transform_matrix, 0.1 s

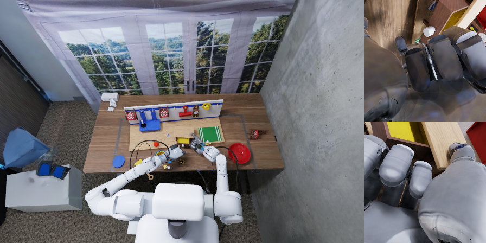R 569 -72 83, 64 77 0, 3 -2 100, 37, tips -58 -135 244, -55 -180 244, -21 -128 155, -1 -126 152, 16 -134 143. L 421 1 60, 41 -7 -91, 69 -63 36, 45, tips -76 146 218, -75 200 217, -33 154 119, -11 157 116, 4 170 108. Camera -157 -15 1381, 55 0 -83, 1 -100 0
right matrix: -0.770 0.026 0.638 0.569 0.637 -0.020 0.770 -0.072 0.033 0.999 -0.001 0.083; gripper: 0.037; thumb: -0.058 -0.135 0.244; index: -0.055 -0.180 0.244; middle: -0.021 -0.128 0.155; ring: -0.001 -0.126 0.152; little: 0.016 -0.134 0.143
left matrix: 0.600 0.685 0.413 0.421 0.770 -0.634 -0.068 0.001 0.215 0.359 -0.908 0.060; gripper: 0.045; thumb: -0.076 0.146 0.218; index: -0.075 0.200 0.217; middle: -0.033 0.154 0.119; ring: -0.011 0.157 0.116; little: 0.004 0.170 0.108

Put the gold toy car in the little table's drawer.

right matrix: -0.771 0.025 0.637 0.570 0.636 -0.021 0.771 -0.073 0.033 0.999 0.000 0.083; gripper: 0.000; thumb: -0.058 -0.134 0.244
left matrix: 0.575 0.770 0.277 0.416 0.813 -0.576 -0.086 0.003 0.094 0.275 -0.957 0.058; gripper: 0.050
